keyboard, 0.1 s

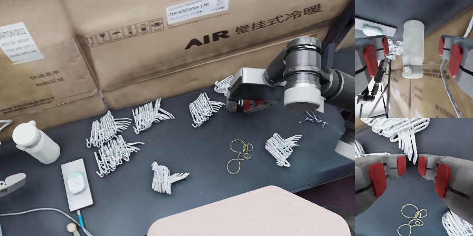R 196 879 422, -8 98 18, 99 10 -7, 28. L -447 803 221, 62 54 57, -68 0 73, 106. Camera 897, 0 92 40, 100 0 0

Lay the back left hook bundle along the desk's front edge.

R> d1 f2 x14
